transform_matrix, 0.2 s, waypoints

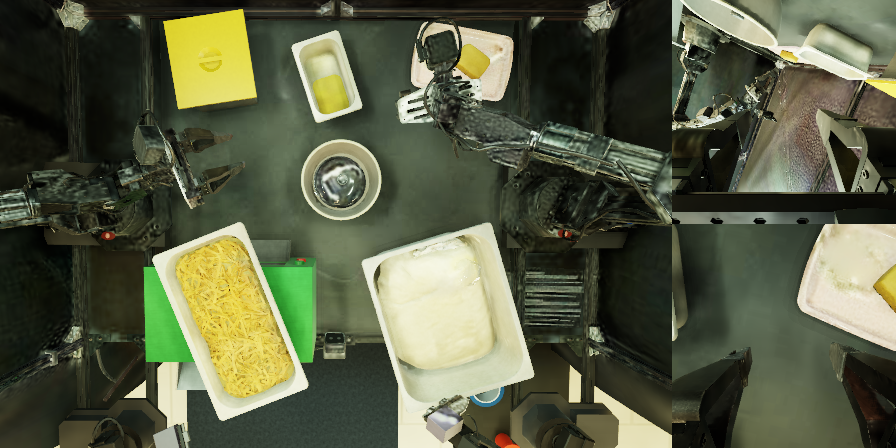R 225 -172 121, 46 13 -88, 25 -97 -1, 63. L 101 190 182, 37 -89 -26, 82 44 -36, 62. Camera 0 -1 871, -5 0 -100, 0 -100 0
right matrix: 0.849 0.252 0.464 0.225 0.217 -0.968 0.129 -0.172 0.481 -0.009 -0.876 0.121; gripper: 0.063
left matrix: -0.438 0.820 0.367 0.101 0.085 0.445 -0.892 0.190 -0.895 -0.359 -0.265 0.182; gripper: 0.062

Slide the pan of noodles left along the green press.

left matrix: -0.471 0.816 0.336 0.093 0.104 0.429 -0.897 0.193 -0.876 -0.388 -0.287 0.192
